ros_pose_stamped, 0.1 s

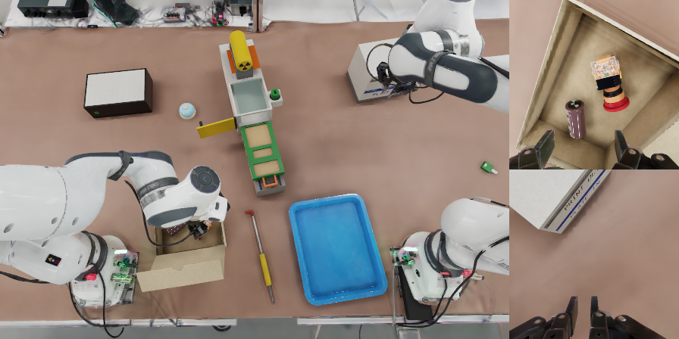R 468 -392 254, 0 0 -100, -61 -79 0, 15. L 91 248 94, -11 32 -94, -79 -60 -11, 64. Camera -86 18 1053, 35 1 -94, -1 -100 -1
right_pose: {position: {x: 0.4678, y: -0.3921, z: 0.2542}, orientation: {x: -0.946, y: 0.325, z: 0.000, w: 0.002}}
right_gripper: {position: 0.0150}
left_pose: {position: {x: 0.0913, y: 0.2481, z: 0.0944}, orientation: {x: -0.885, y: 0.431, z: 0.122, w: 0.123}}
left_gripper: {position: 0.0641}

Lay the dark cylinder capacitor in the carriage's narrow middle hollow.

right_pose: {position: {x: 0.4677, y: -0.3923, z: 0.2543}, orientation: {x: -0.946, y: 0.325, z: 0.000, w: 0.001}}
right_gripper: {position: 0.0146}
left_pose: {position: {x: 0.1015, y: 0.2658, z: 0.0983}, orientation: {x: -0.889, y: 0.421, z: 0.113, w: 0.140}}
left_gripper: {position: 0.0639}
